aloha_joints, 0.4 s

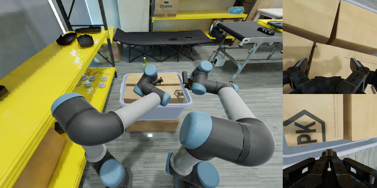R joints -199 -91 107 -129 -79 -106, 585 -265 603, 42 5 -91, 91 -3 41, 1. L joints -220 -85 104 -140 -78 -52, 592 -5 610, 51 -16 -84, 18 -94 29, 85. Camera -120 77 1240, 69 3 -72, 2 -100 -2
[-3.837, -1.478, 1.816, -2.438, -1.364, -0.902, 1.00, -3.480, -1.584, 1.866, -2.246, -1.384, -1.855, 0.01]

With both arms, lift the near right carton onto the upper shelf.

[-3.838, -1.473, 1.843, -2.469, -1.364, -0.903, 1.00, -3.482, -1.580, 1.887, -2.272, -1.384, -1.858, 0.00]
